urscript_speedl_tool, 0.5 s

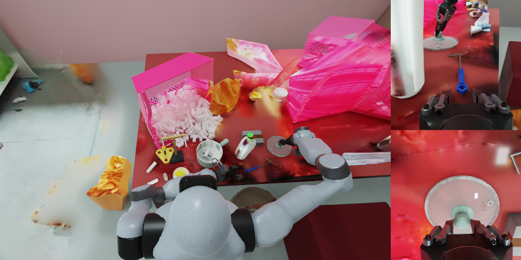R 569 1212 718, -3 91 42, -100 0 -6, 33. L 314 1239 533, 84 44 32, 37 -2 -93, 41. Camera 1256, 0 83 56, 100 0 0

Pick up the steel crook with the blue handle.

speedl(in_tool([0.000, 0.000, 0.000, 0.00, 0.00, 0.00]), a=5) # right
rq_move(255) # right
speedl(in_tool([0.001, 0.000, 0.024, 0.00, 0.00, 0.00]), a=5) # left
rq_move(155) # left
